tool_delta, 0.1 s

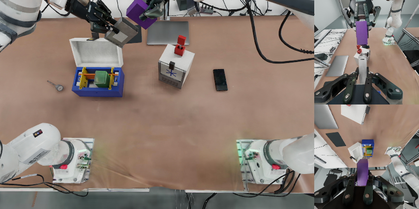R -58 416 476, -72 70 -1, -2 -3 -100, 31. L -174 483 480, 71 71 -1, -1 0 -100, 25. Camera 933, -2 95 31, 100 2 0

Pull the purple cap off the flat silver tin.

R499499501500500500469 L500500500500500500475
